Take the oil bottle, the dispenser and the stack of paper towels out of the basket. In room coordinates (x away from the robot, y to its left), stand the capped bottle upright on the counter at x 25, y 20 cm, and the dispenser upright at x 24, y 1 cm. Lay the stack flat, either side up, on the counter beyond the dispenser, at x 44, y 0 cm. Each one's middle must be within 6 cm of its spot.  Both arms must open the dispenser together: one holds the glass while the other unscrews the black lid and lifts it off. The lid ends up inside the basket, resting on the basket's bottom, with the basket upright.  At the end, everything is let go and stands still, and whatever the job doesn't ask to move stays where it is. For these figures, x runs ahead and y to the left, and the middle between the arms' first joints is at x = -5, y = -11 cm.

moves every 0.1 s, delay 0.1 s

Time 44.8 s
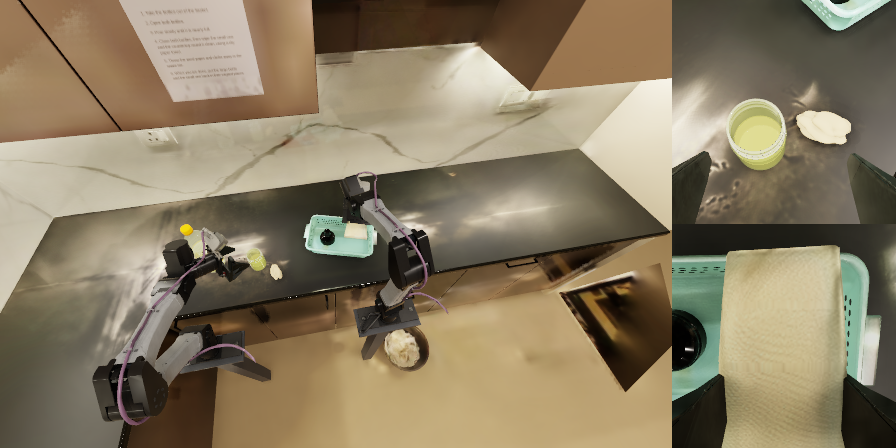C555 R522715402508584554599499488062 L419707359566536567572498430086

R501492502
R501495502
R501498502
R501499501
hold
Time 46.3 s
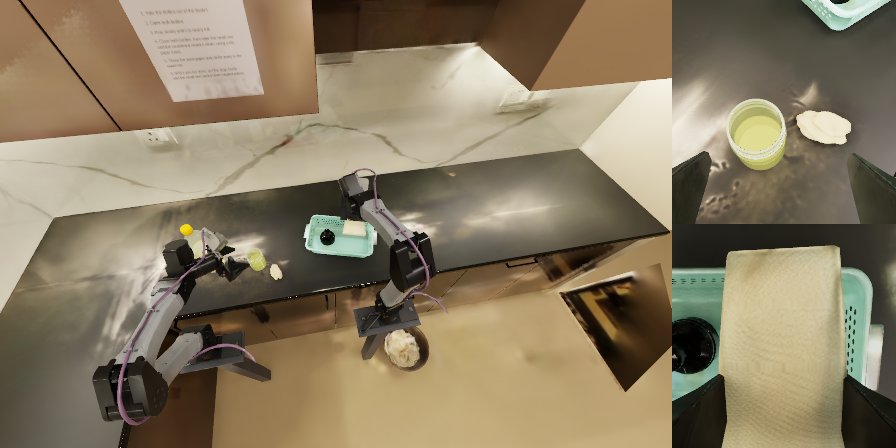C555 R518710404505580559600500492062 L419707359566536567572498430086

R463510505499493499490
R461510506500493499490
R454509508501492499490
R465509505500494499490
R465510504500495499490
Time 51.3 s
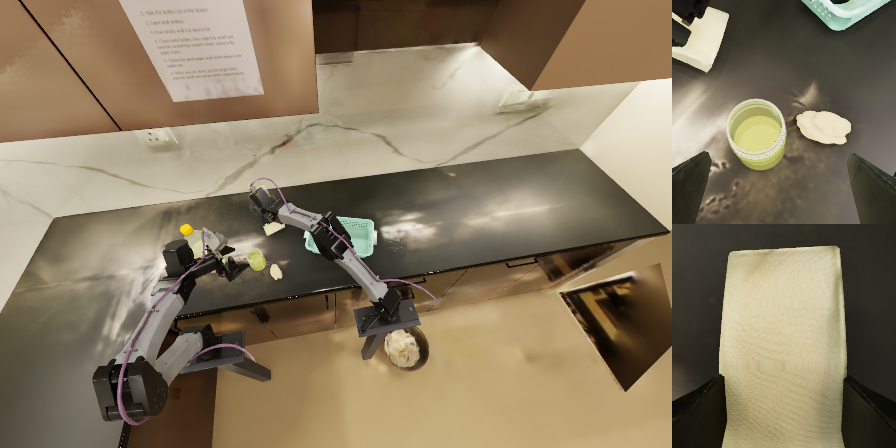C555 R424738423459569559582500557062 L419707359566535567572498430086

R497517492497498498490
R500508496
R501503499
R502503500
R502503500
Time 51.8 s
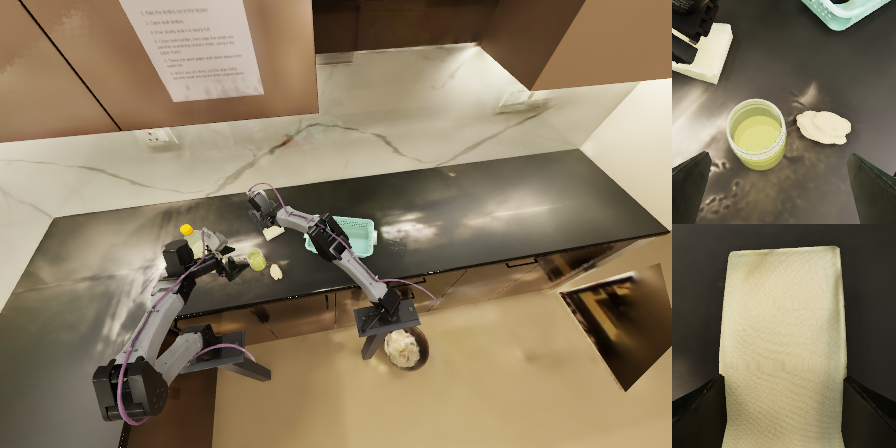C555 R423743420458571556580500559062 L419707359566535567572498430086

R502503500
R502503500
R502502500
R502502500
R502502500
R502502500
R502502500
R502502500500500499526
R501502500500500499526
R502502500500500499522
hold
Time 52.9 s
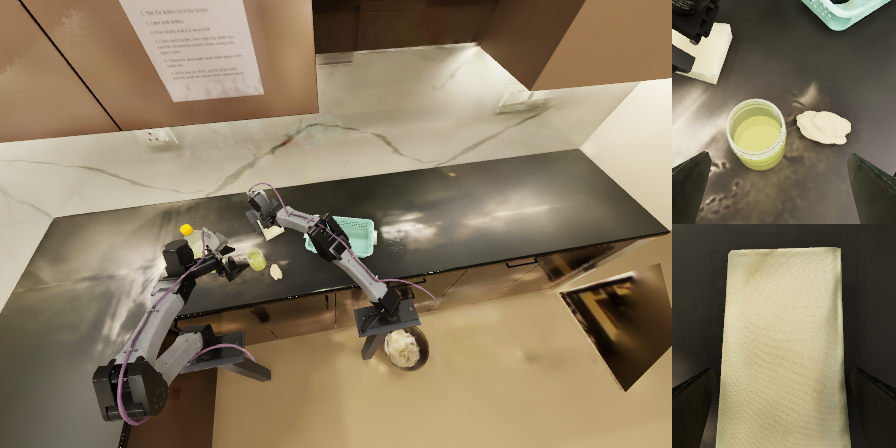C555 R423743420458572556580500560086 L419707359566535567572498430086

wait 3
R502495499
R503491497
R507477492
R509461488
R511437484502501503500
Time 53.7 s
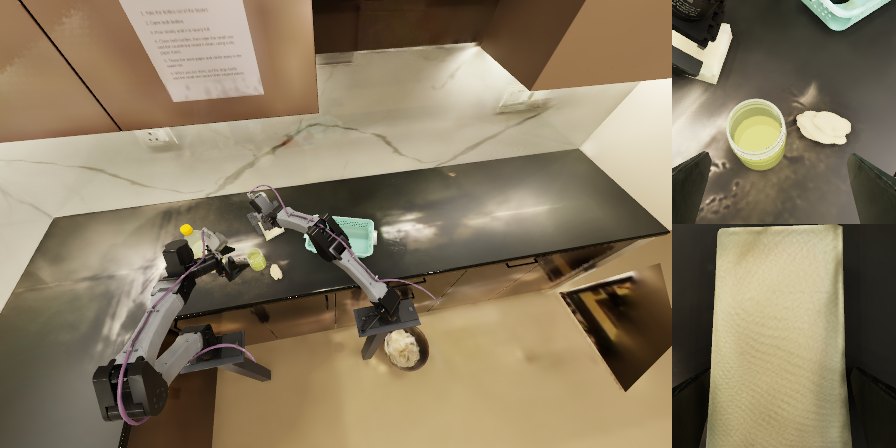C555 R425745418461575554580499560086 L419707359566535567572498430086

R509418481504501505500
R502424487505500507500
R500424488506501508500
R506432485504501506500
R506443486503501505500
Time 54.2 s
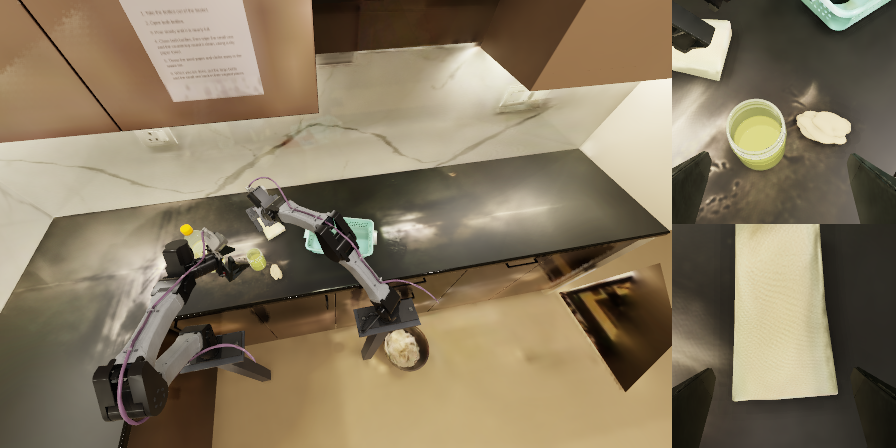C555 R430729412462575554580498560086 L419707359566535567572498430086

R503446490504502506500
R500457493503502506500
R499465496503502506500
R496467498504502506500
R496467499504501507500
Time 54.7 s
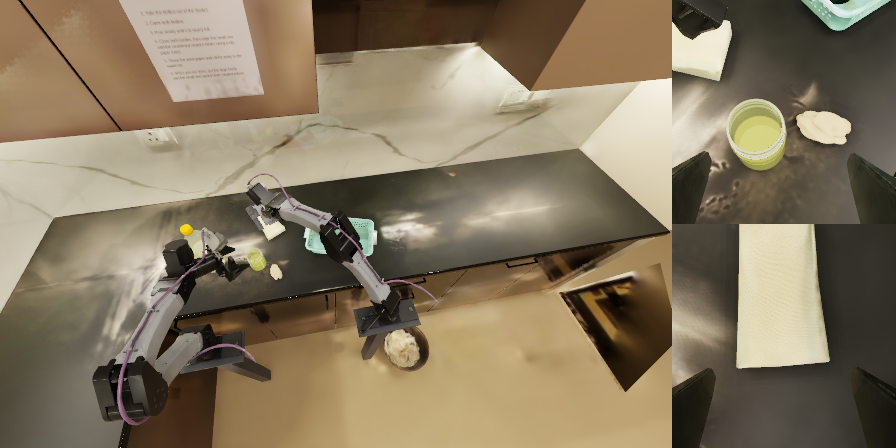C555 R432722409463576553580497560086 L419707359566535567572498430086

R496467499504501507500
R496467499504501507500
R496470499503501506500
R497478499503501504500
R498489501
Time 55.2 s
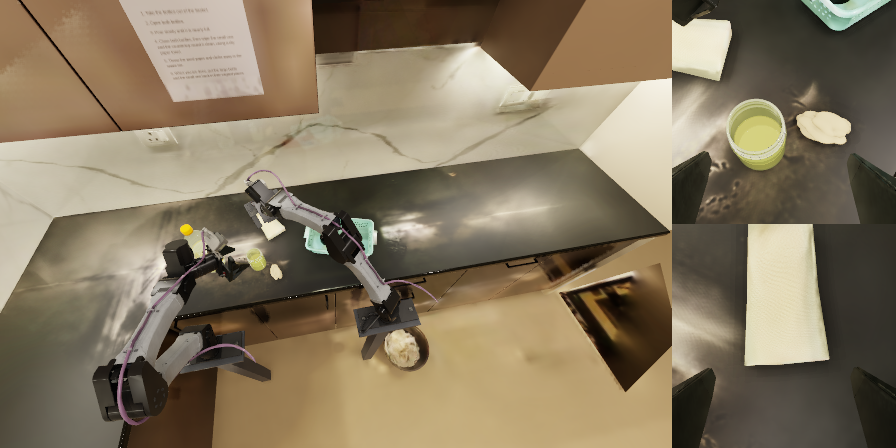C555 R432716409460573555580499560086 L419707359566535567572498430086

R498496502
R499498502
R499498502
hold
hold
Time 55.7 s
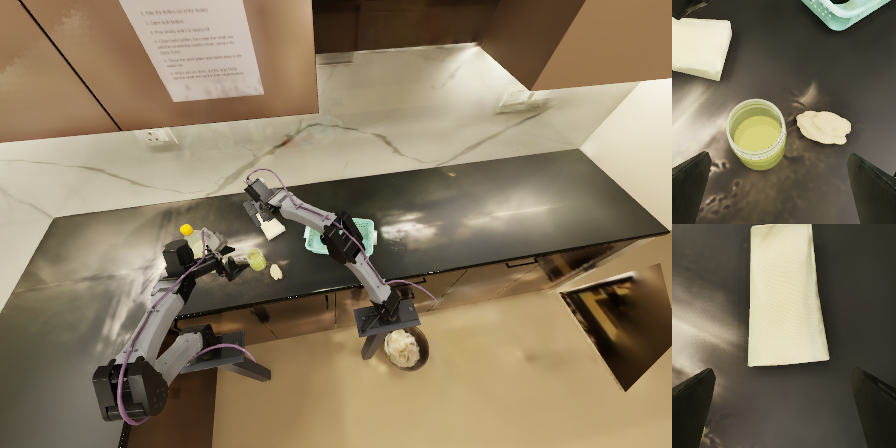C555 R432714409459572556581499559086 L419707359566535567572498430086

hold
hold
hold
hold
hold
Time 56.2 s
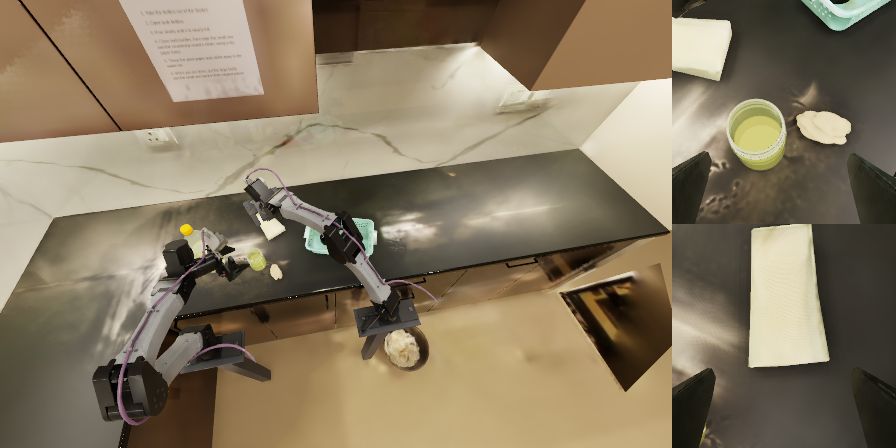C555 R432714409459572556581499559086 L419707359566535567572498430086

hold
hold
hold
hold
hold
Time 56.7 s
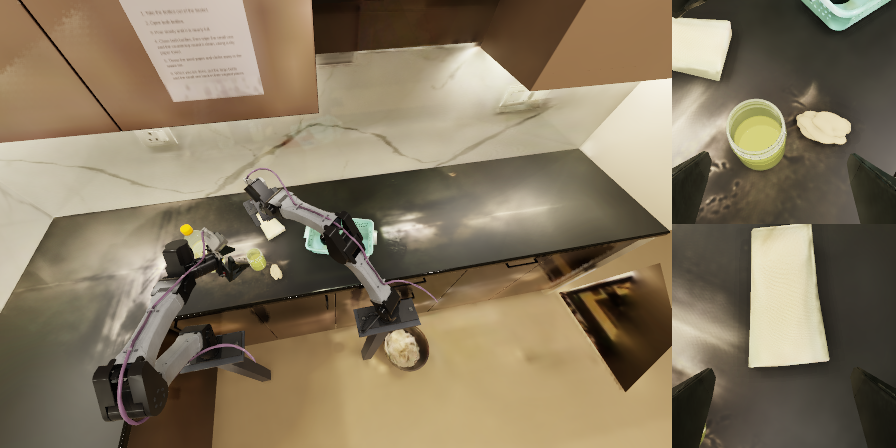C555 R431714409459572556581499559086 L419707359566535567572498430086

hold
hold
hold
hold
hold
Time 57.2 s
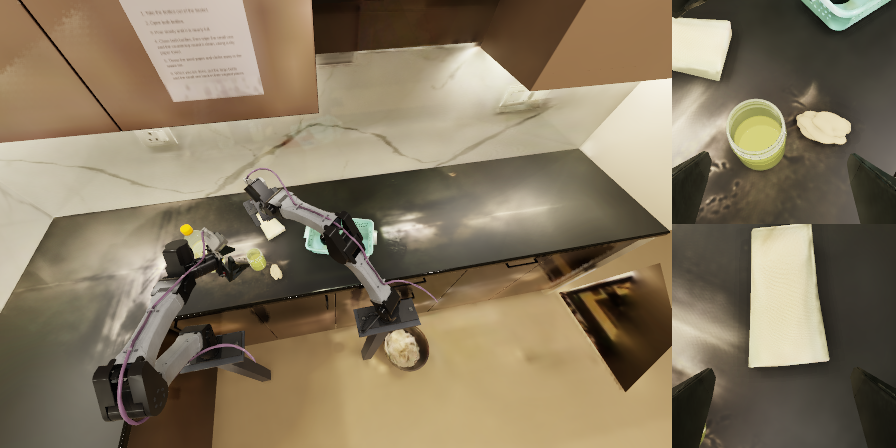C555 R431714409459572556581499559086 L419707359566535567572498430086

done
